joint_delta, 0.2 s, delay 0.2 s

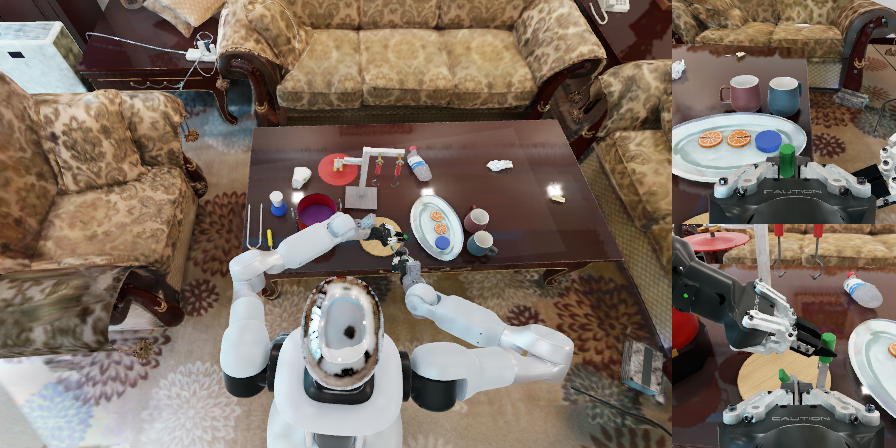R joints -22 23 -47 120 75 -2 42, 489 -204 163, 82 14 -56, 17 -99 1, 5. L joints 1 -75 45 -68 -43 19 28, 540 -235 177, 16 -85 -50, -98 -18 -1, 16. Camera -91 8 1405, 48 2 -87, 6 -100 1

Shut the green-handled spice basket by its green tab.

R490549492471467523509495 L500500500500500500500484
